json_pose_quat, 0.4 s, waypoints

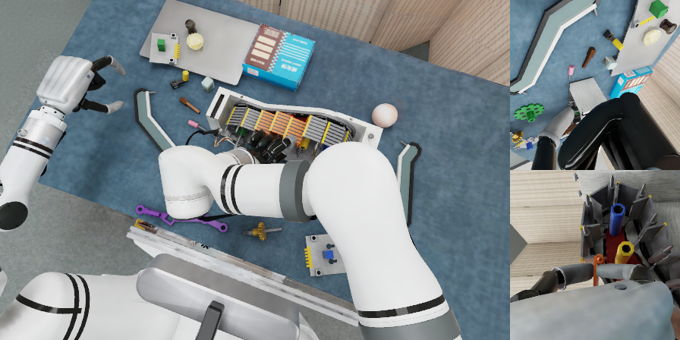R 373 -18 170, 76 -65 5, 7 0 -100, 1, tips 4 103 110, -7 110 141, -14 81 85, -30 80 74, -46 82 66. L 346 371 189, 45 -57 -69, 88 15 44, 54, tips 10 88 132, 27 135 147, 22 86 74, 40 82 70, 57 84 62. Camera 138 -5 751, 24 8 -97, 33 -94 1
{"right": {"position": [0.373, -0.018, 0.170], "rotation": [0.318, -0.275, 0.632, -0.651], "gripper": 0.001, "thumb": [0.004, 0.103, 0.110], "index": [-0.007, 0.110, 0.141], "middle": [-0.014, 0.081, 0.085], "ring": [-0.030, 0.080, 0.074], "little": [-0.046, 0.082, 0.066]}, "left": {"position": [0.346, 0.371, 0.189], "rotation": [0.390, 0.649, 0.652, -0.047], "gripper": 0.054, "thumb": [0.010, 0.088, 0.132], "index": [0.027, 0.135, 0.147], "middle": [0.022, 0.086, 0.074], "ring": [0.040, 0.082, 0.070], "little": [0.057, 0.084, 0.062]}}

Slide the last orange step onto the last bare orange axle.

{"right": {"position": [0.380, -0.018, 0.170], "rotation": [0.318, -0.275, 0.633, -0.650], "gripper": 0.000, "index": [-0.007, 0.110, 0.140], "little": [-0.046, 0.082, 0.067]}, "left": {"position": [0.347, 0.371, 0.189], "rotation": [0.390, 0.649, 0.651, -0.046], "gripper": 0.058}}
